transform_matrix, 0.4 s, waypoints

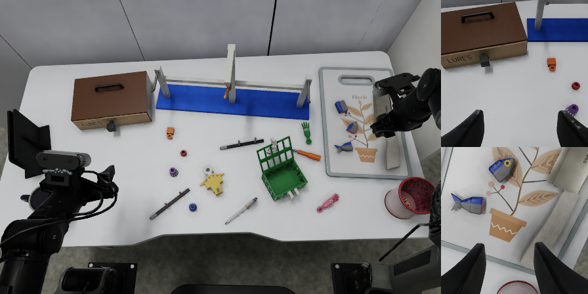R 351 -382 138, 14 4 -99, 31 -95 1, 39. L 223 291 222, 74 -8 -66, -11 -99 0, 61. Camera 3 -5 844, 40 4 -92, 0 -100 -4
right matrix: 0.940 0.311 0.137 0.351 0.309 -0.950 0.039 -0.382 0.142 0.006 -0.990 0.138; gripper: 0.039
left matrix: 0.659 -0.106 0.744 0.223 -0.068 -0.994 -0.081 0.291 0.749 0.002 -0.663 0.222; gripper: 0.061

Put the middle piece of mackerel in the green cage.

right matrix: 0.926 0.247 0.285 0.469 0.237 -0.969 0.070 -0.334 0.293 0.002 -0.956 0.077; gripper: 0.040
left matrix: 0.660 -0.106 0.744 0.223 -0.069 -0.994 -0.081 0.291 0.748 0.002 -0.664 0.221; gripper: 0.060
